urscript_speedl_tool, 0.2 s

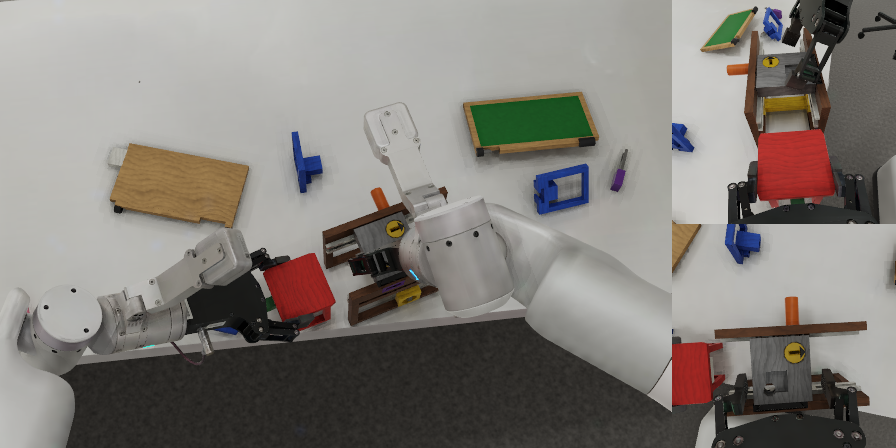R 66 945 367, -15 91 38, 93 0 37, 70. L -53 984 331, 81 49 33, 38 -1 -93, 65. Camera 1060, 0 92 39, 100 0 0

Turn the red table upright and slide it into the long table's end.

speedl(in_tool([0.005, 0.000, 0.032, 0.00, 0.00, 0.00]), a=5) # right
rq_move(1) # right
speedl(in_tool([0.000, 0.000, 0.000, 0.00, 0.00, 0.00]), a=5) # left
rq_move(170) # left
